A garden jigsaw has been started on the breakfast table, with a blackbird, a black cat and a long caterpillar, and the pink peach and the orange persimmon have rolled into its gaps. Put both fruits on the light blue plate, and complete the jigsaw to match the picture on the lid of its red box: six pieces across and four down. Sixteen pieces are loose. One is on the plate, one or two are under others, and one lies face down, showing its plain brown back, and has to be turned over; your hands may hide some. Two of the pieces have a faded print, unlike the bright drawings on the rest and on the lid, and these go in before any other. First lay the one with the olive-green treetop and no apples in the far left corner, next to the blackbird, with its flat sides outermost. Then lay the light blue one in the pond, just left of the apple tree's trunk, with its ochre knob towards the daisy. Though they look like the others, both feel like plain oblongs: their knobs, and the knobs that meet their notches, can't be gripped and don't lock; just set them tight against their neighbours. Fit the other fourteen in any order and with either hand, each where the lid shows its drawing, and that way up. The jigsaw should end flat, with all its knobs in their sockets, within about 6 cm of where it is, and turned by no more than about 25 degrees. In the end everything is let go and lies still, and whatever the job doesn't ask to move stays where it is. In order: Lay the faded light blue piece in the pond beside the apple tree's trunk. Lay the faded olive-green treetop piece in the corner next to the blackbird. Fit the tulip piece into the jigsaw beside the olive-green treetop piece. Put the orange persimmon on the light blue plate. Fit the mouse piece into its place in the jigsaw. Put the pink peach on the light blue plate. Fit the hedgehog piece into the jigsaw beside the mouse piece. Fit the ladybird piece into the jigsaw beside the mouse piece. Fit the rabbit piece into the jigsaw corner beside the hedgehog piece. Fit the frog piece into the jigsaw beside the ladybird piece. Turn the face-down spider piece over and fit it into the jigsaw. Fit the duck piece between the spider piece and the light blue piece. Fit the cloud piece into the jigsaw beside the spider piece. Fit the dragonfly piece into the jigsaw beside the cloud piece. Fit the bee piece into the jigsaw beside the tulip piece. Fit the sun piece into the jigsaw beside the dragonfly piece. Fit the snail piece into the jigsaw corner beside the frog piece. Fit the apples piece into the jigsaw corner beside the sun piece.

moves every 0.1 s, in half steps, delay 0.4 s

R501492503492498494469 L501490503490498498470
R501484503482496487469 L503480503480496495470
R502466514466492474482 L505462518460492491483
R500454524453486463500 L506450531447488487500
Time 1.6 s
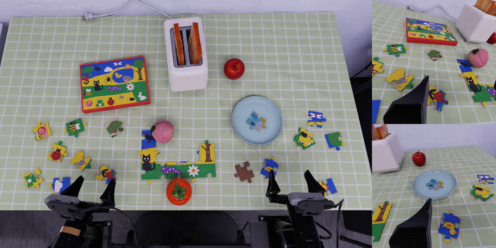C576 R576679262500535594600505498100 L437682256519541589596474492100

R498454543446480458500 L507454552437482485500
R495462555443474457500 L509462568434478486500
R493478569441468460500 L508486585432474489500
R487490577441466465500 L505502595433472494500
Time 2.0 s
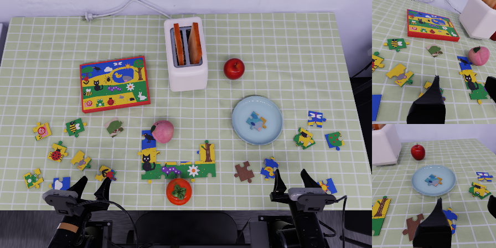C576 R576677263501547588600499500070 L438679257518554582596472498071

R485508587442462469500 L507528602434470496500
R485522592440462473500 L505546605435468499500
R481544595440456477500 L503574605435466503500
R481558595438454481500 L501592604434466505500
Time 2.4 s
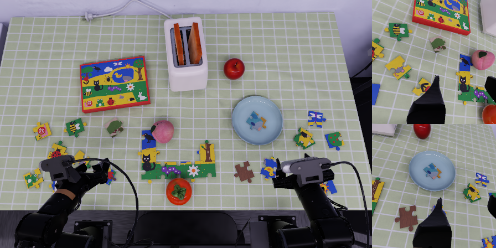C576 R575671272503572569596479518070 L439673269514579559592468521071

R482582593440452488500 L501596584444470508500
R482594588440452492500 L499592565453474507500
R486596570447458496500 L497578540468480507500
R487590553456464500500 L497568525478486505500
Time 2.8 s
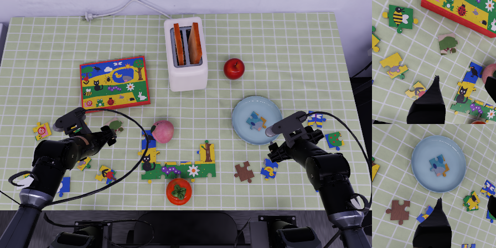C576 R572676287503591541585476546070 L439683287507596527586481547071

R492574532469474501500 L498550510487492505500
R495562520478482501500 L498536504494496504500
R499546508488490501500 L498524504
R500536504494494499500 L501518503
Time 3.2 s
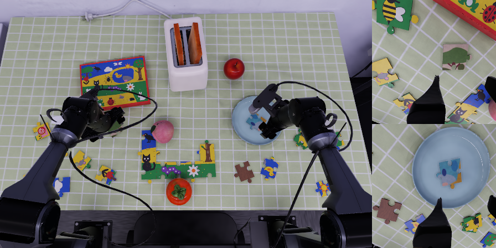C576 R569691301500599512570491571070 L440698298502600503580497560071

R501524503 L500514500
R502520501 L500510496
R502514501 L500508496
R502510501 L500508496
